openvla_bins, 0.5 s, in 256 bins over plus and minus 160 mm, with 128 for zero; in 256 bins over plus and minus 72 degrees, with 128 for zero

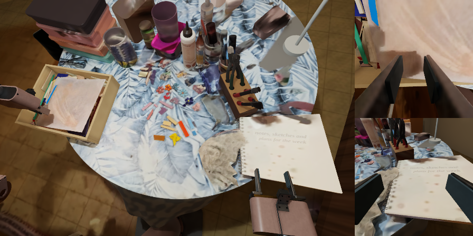R 283 171 555, 12 -77 63, 99 7 -11, 78. L -521 -27 717, 20 34 92, 96 9 -25, 26. Camera 734, -11 -32 -94

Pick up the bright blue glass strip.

128 128 128 128 128 128 255 111 59 174 123 138 132 83
